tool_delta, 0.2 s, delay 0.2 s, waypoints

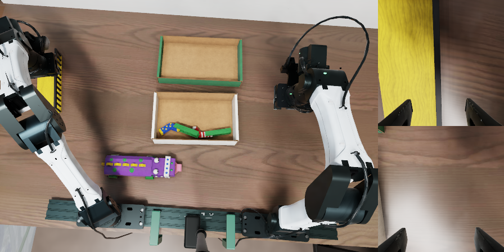R 297 772 332, 0 97 24, 100 0 -4, 56. L -457 842 465, -2 97 23, 99 -1 12, 46. Camera 925, 1 95 31, 100 -1 0

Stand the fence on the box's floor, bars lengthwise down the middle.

R500500499500500500501 L496500515499501499501
